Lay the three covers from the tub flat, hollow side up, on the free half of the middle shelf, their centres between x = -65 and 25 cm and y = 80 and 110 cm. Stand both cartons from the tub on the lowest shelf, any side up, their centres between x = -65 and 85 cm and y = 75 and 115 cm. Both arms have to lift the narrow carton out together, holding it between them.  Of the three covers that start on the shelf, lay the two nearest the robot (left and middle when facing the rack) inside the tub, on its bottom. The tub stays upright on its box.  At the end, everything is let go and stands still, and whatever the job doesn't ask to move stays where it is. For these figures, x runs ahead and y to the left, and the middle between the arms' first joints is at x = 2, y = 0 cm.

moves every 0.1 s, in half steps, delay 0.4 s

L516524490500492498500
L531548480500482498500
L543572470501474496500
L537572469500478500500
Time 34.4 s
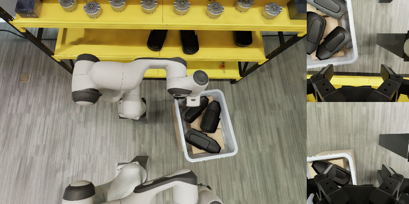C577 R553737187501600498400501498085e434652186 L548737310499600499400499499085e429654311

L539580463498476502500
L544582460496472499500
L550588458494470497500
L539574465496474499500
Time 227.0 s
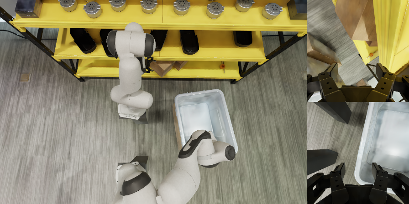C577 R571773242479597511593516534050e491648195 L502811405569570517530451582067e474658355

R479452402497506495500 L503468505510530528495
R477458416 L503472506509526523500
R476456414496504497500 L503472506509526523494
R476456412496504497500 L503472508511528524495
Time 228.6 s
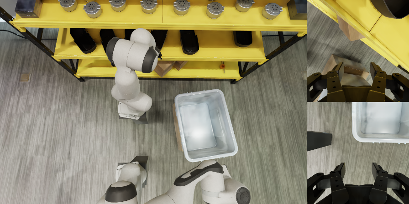C577 R581752196495600502599505517050e472645188 L510796407543590509574459554046e476649335

R480456427498504498500 L511478526521528525500
R477466446 L516476532526532528500
R472476470 L519474541530536528500
R469488490 L521474551534538529500
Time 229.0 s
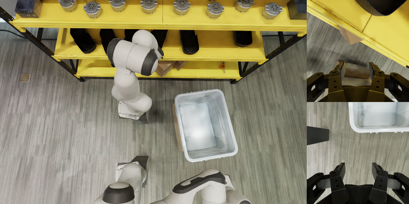C577 R582747185499600500599501512050e469645187 L512794409536593511582463544044e477649333

R468492500503496505500 L522476560536540529500
R468492500503496505500 L521478568539542528500
R468492500503496505500 L520484573539544526500
R472492500 L517490581539544526500
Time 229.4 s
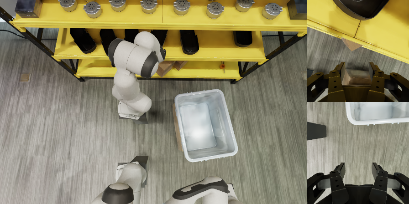C577 R583743177502600499600498509050e468645186 L514791412526595517591470529044e478648332

R478494499 L514498589537544525500
R486500500 L513504593535544525500
R492504503 L513506593533542523500
R497506504 L512508588530536520500
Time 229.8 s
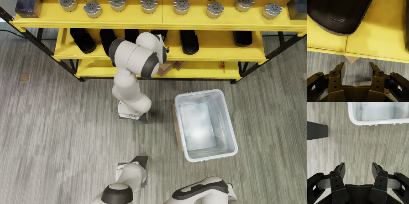C577 R581742177500600499599500510050e467645186 L517786420519594530597478508044e479649332

R501504506 L508510572520528515500
R505502505 L509512564516526514500
R506500503 L510508558514524512500
R506500503 L512506556517524510500
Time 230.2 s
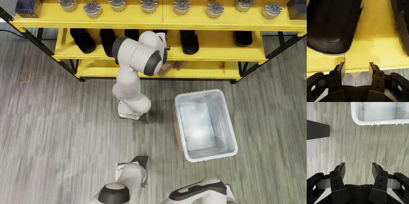C577 R579742176499600499599501511050e464645186 L519784428517589541599487489044e482650336

R506500501 L511506554515522510500
R506500501e502500488 L509508552515522510500
R506500499e502500488 L509510552513522510500
R506500501 L511510550515522510500
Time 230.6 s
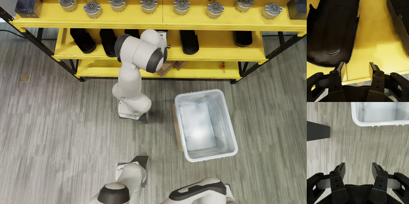C577 R578742177499600500599501511050e464645186 L519784433516587546598492481044e483652340

R506500501 L510510546511518508500
R504502501 L511510538509516507500
L511510534507514507500
R503502496 L510508532507512505500
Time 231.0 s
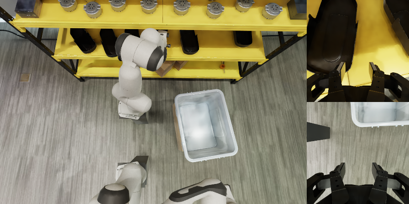C577 R579742177500600502599500511050e464645186 L519784437516586549597495476044e484653342

R503502494 L510508530507512505500
R503502494 L510510528507512505500
L509510525505510505500
L503510519504506503500
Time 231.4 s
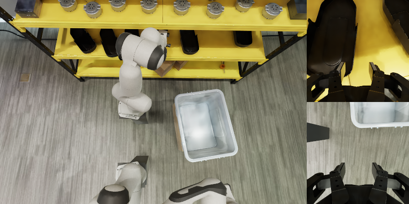C577 R579742177500600502599500512050e464645185 L519784438516585550597497474044e484654343

L502506512
L501502504
hold
L501494496
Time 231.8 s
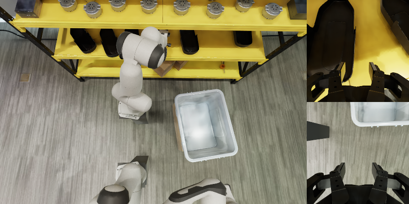C577 R579742177500600501599500512050e464645185 L520784441517584551595499470044e485655345

L499492494
L499494494
L499494496
L499494494
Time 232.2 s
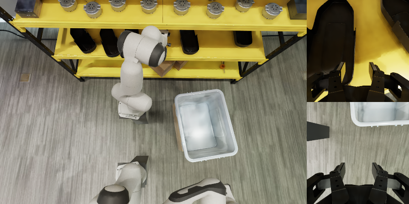C577 R579742177500600500599500511050e464645185 L521786443517584552595500469044e485656348

L499494494
L499494494
L499494494
L497496494
L497498494
L497500494
L499502496
hold
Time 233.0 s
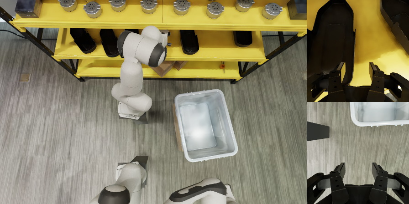C577 R579742177500600500599500511050e465645185 L521785443517583552595500469044e485656347

hold
hold
hold
L497530510500502502500
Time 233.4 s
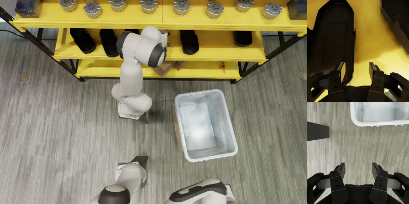C577 R579742177500600500599500511050e465645185 L520785442517584552595500469044e485655347

L494558517502504502500
L491564519
L499580538
L509590554
L519574553
L521566553
L519558549
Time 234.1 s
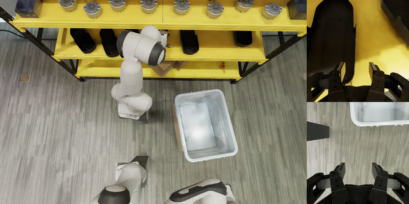C577 R579742177500600500599500511050e465645185 L519789442517584551594501467044e485657350

L514544542
L511532536
L508524527505500497460
L507516523505500497460
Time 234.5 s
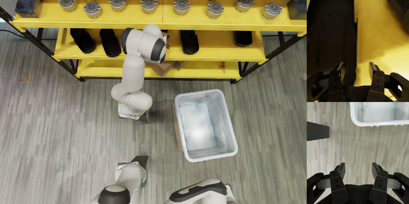C577 R579742177500600500599500511050e465645185 L520798446517585551594501467044e487663358

L505514519504500499460
L503514519504500499475
L506514517504500499490
L504518515502500498494
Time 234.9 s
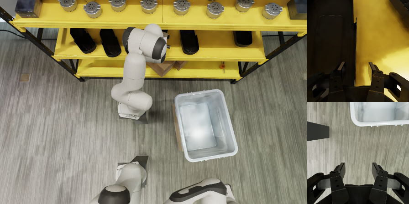C577 R579742177500600500599500511050e465645185 L521801448517584551594501467033e488666362

L503516510500500498494
L501516506500500498494
L500514500
L499514496
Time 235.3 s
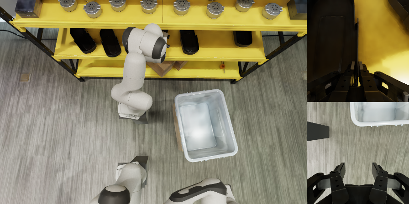C577 R579742177500600500599500511050e465645185 L521801449517584552594501467006e488667363

L499514494
L499514494
L499490494
L499464494
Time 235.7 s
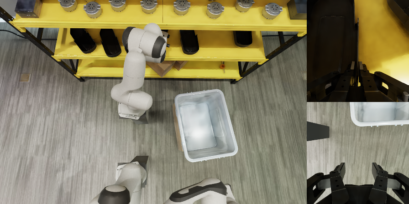C577 R579742177500600500599500511050e465645185 L522801451518582554594501466006e487668364

L489434464
L479404434
L479406434
L478420440
L480440455
L484460468
L487470476
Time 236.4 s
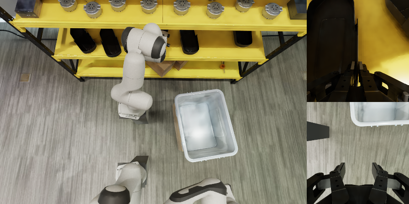C577 R579742177500600500599500511050e465645185 L522797450519582553594501466006e487666362

L489474478
L492472483
L495470489
L499474494
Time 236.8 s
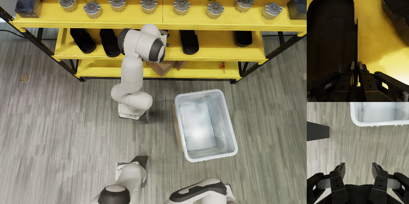C577 R579742177500600500599500511050e465645185 L520792446519583553594501465005e484660356

L500482498
L502494500
L502504502
L503508505
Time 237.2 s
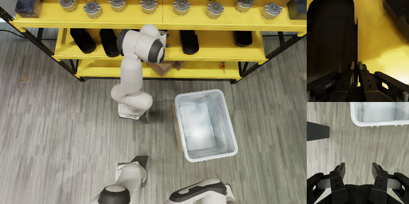C577 R579742177500600500599500511050e465645185 L519790443518583552594500467005e484659353

L503508505
L503508505
L501508506
L501508506
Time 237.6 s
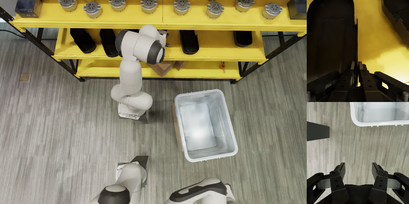C577 R579742177500600500599500511050e465645185 L519788443518583553594500467005e483657351

L499508508
L501506508
L501502508
L501500510
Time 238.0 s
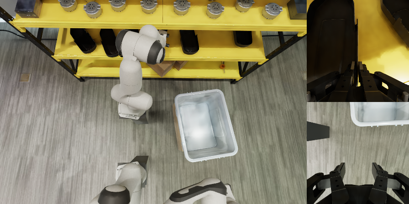C577 R579742177500600500599500511050e465645185 L519788443518583552594500466005e483657351

L499498508
L499498506
L497498504
hold
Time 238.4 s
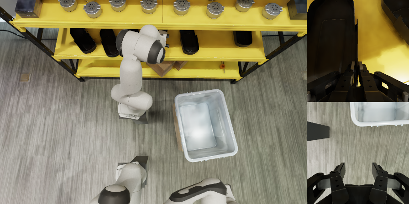C577 R579742177500600500599500511050e465645185 L519789443518584552594500466005e483658351

hold
hold
hold
hold
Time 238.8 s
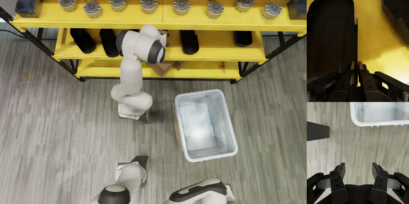C577 R579742177500600500599500511050e465645185 L519789444518583552594500466005e484658352

L521490479503508505494
L544480462507516509494
L564470444509522511494
L558470443507518507494
L557464437507520507494
L550460434509522509494
L548456430509526511494
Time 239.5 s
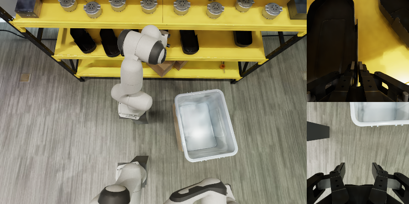C577 R579742177500600500599500511050e465645185 L522788443518582554593504463005e486658351

L539460439507520509494
L542460433507522507494
L544460431507524509494
L549462424507528511494
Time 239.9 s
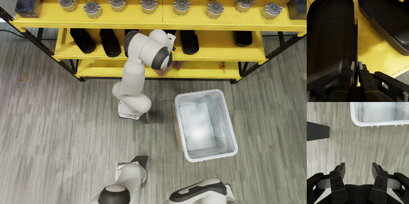C577 R579742177500600500599500511050e465645185 L533785435520581556588511453005e491657346

L539466435505522509494
L542468431505524507494
L540468427505526509494
L543470421505528511494
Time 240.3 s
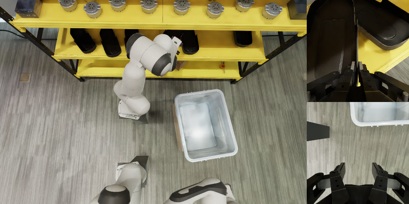C577 R579742177500600500599500511050e465645185 L541782427522579557581518443005e494655339

L533472436503522506494
L538474431503524506494
L534478426503526508494
L538480418503530510494
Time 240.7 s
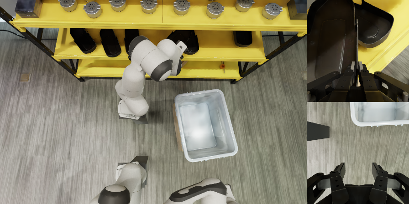C577 R579742177500600500599500511050e465645185 L549779418525579556572524435005e495654334

L543482407501534510494
L546486401499536510494
L544488403497536510494
L542494403495536509494
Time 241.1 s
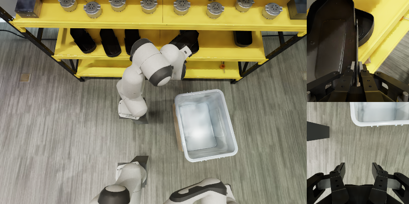C577 R579742177500600500599500511050e465645185 L556778409527579555561530427005e497653329

L544496401493538509494
L543498409491536507494
L545500409489538507494
L549502410487538506494e480488467
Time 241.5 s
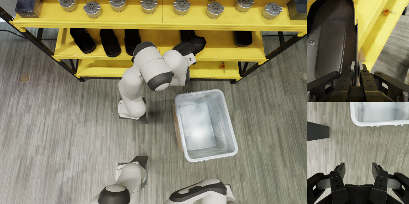C577 R579742177500600500599500511050e465645185 L562778396530580551545535418005e497652324

L546502417489536505494e482490469
L548504414487536504494
L547510412485538504494
L539510423485534504494
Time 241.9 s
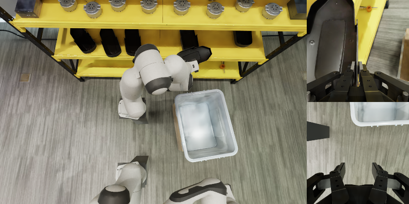C577 R579742177500600500599500511050e465645185 L568781383532584544527536411005e498652320

L539514425485536504494
L539518423483536504494
L536518430485534504494
L538524427485536504494
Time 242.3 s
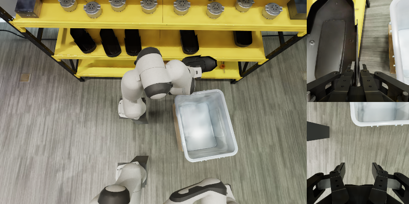C577 R579742177500600500599500511050e465645185 L574784371536587534508533406005e498652316

L541530421485538504494
L538532427485534504494
L542540429485534506494
L542544431485534506494
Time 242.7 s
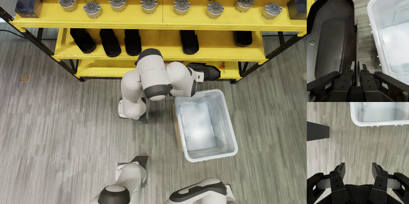C577 R579742177500600500599500511050e465645185 L578787360537590522491527404005e499652315

L541544437487532506494
L542548433487534504494
L544552431487536504494
L542550433485536504494
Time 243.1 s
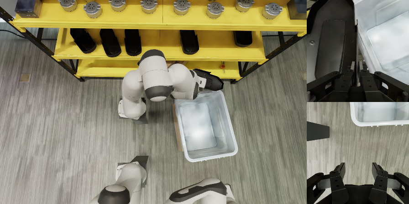C577 R579742177500600500599500511050e465645185 L583792349537592510473521406005e501653314

L544554433485534504494e549532525
L544558433485534504494e551536527
L541558435486534502494
L541560435488536502494
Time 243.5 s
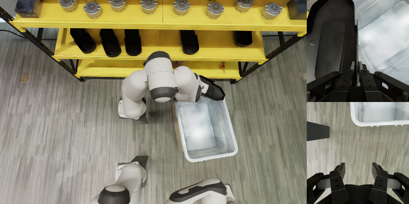C577 R579742177500600500599500511050e465645185 L587799339535594500456516412005e507656314

L542562433488538502494
L544564429488538502494
L535544448490528503494
L535546448492528503494
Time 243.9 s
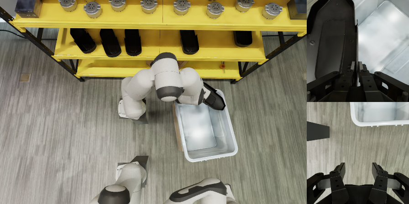C577 R579742177500600500599500511050e465645185 L592808329532594490441511420005e514661316

L534546444492530503494
L536552430492534503494
L531544438494528503494
L529548433494528503494
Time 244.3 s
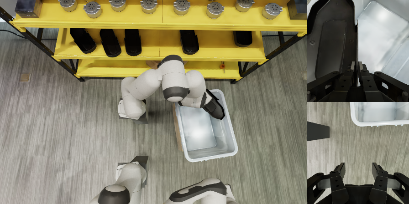C577 R579742177500600500599500511050e465645185 L596817320528594482429507430005e522667317

L530552431495530503494
L531556425495534503494
L529546439495528503494
L527548437495526503494
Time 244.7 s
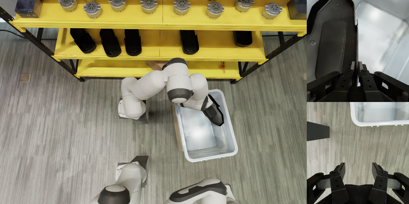C577 R579742177500600500599500511050e465645185 L599825313523595477420505440005e528673316

L527552437497528504494
L527556433497530506494
L526546445497524504494
L526554447497522506494
